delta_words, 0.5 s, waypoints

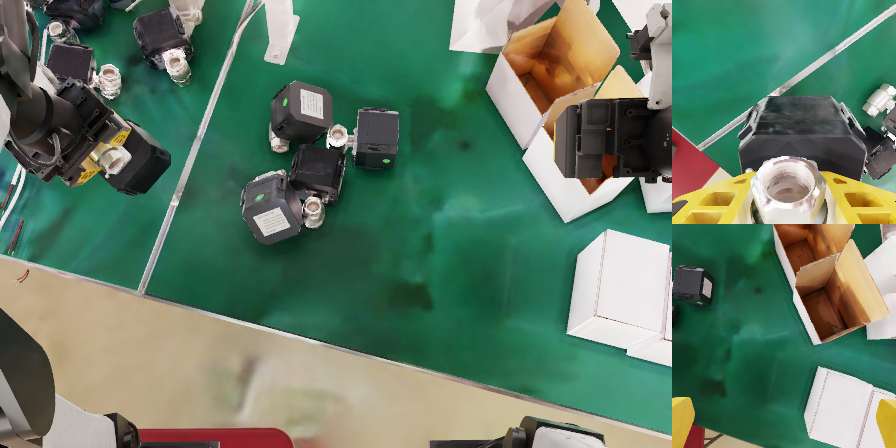R 273 536 292, -2 87 49, 100 -1 4, 91. L -246 680 349, 22 95 21, 67 -31 67, 28. Camera 864, 2 93 36, 100 -2 0

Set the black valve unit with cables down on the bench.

R right 2 up 2 near 2 cw 2 tipright 1 close 1 L left 46 down 90 near 2 tipnear 18 ccw 30 tipleft 9 close 16
